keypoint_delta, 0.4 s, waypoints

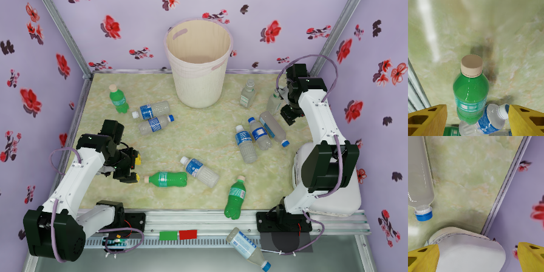R 370 752 524, 41 88 25, 77 -48 41, 66. L -234 831 325, 33 94 5, -5 -4 100, 50. Camera 946, 1 87 49, 100 -1 0

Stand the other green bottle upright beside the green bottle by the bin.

R527509440444485570483533457 L503501495502502489502498498
